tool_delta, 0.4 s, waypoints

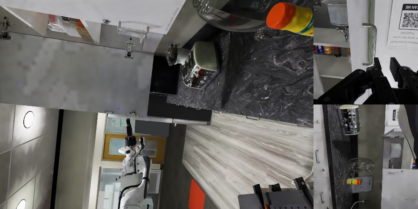R -987 -1 534, 68 -20 70, -72 0 70, 22. Camera 569, -81 15 57, 19 98 0

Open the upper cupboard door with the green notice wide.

R503499502500500500499
